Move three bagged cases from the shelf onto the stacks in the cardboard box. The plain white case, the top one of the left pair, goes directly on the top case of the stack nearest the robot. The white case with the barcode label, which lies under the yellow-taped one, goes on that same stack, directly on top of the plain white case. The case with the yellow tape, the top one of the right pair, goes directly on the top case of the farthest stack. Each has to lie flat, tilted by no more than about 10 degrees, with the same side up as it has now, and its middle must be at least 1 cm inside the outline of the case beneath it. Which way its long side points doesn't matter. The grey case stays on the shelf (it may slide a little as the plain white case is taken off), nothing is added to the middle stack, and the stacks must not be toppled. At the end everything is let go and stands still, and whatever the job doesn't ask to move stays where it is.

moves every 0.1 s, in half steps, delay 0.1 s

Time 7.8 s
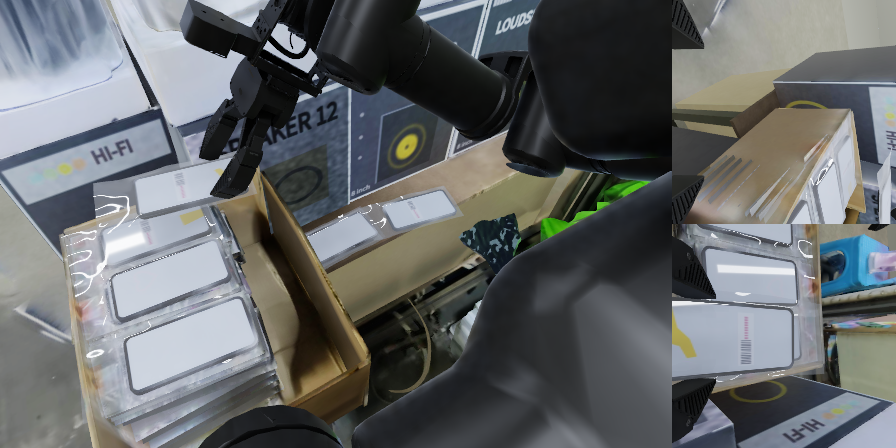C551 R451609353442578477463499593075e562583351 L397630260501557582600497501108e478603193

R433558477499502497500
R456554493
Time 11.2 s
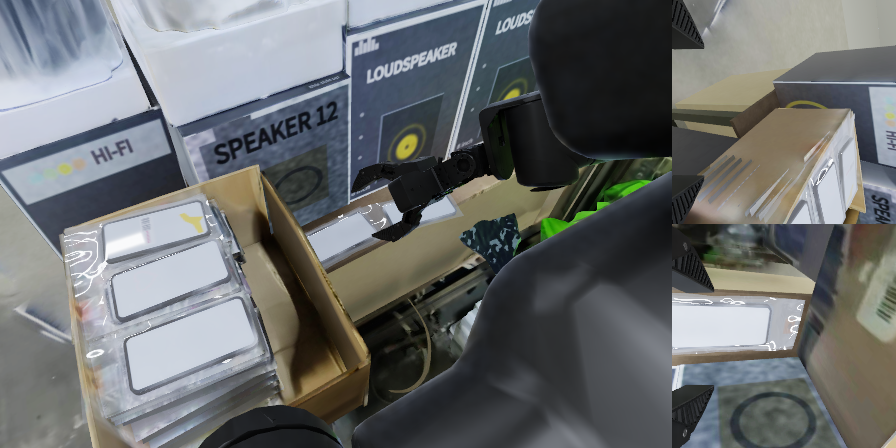C551 R510661380439576523459446573086e629582357 L397630260501557582600497501108e478603193

R485628482510500499500
R480602486507500500500
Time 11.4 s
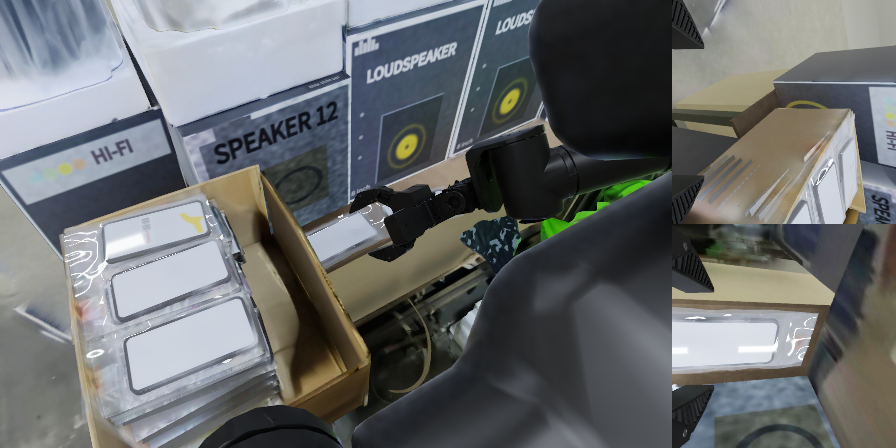C551 R508674379439575526459442571086e625588355 L397630260501557582600497501108e478603193

R482584487
R485556494503500499500
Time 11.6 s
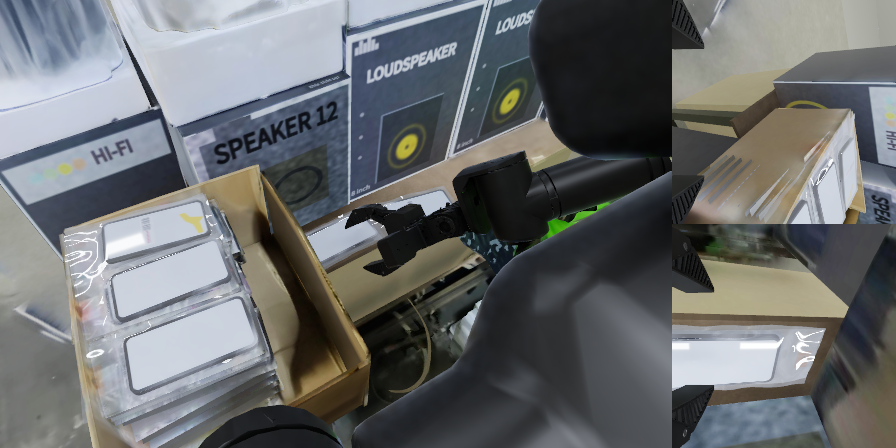C551 R506683378439574528459440569086e621593353 L397630260501557582600497501108e478603193

R489538496e482526480
R492520493e492518486
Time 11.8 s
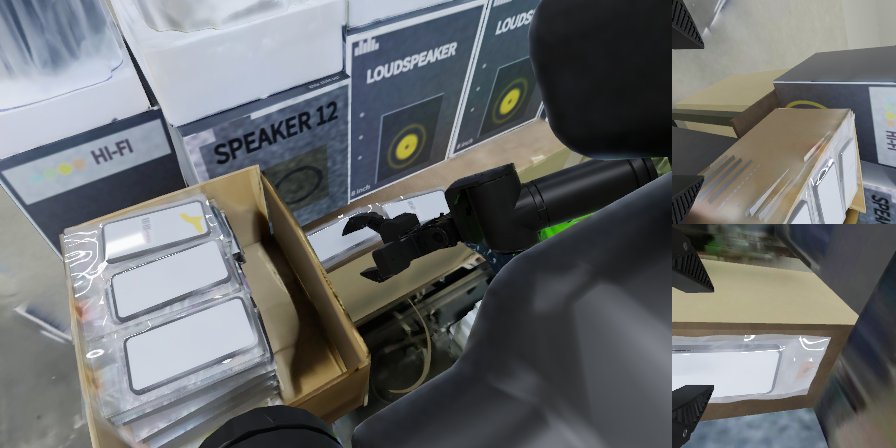C551 R505688378439574529459440568086e618595351 L397630260501557582600497501108e478603193

R500510496
hold
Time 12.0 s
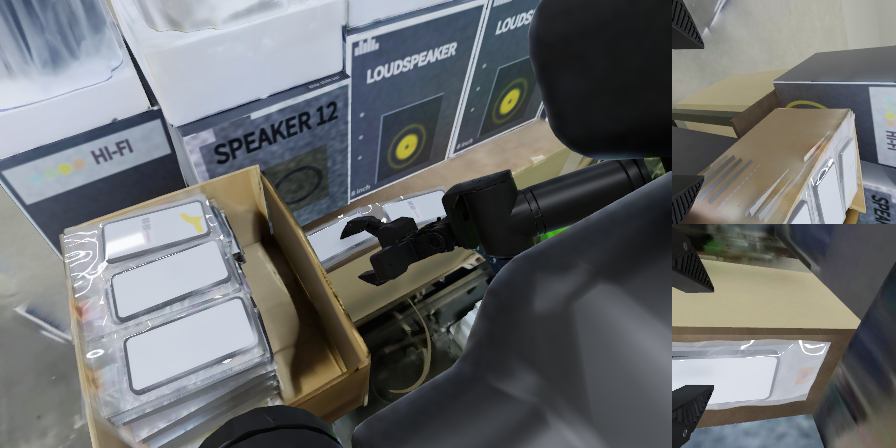C551 R504690377439574529459440568086e617597350 L397630260501557582600497501108e478603193

hold
hold
R491516507500500500522
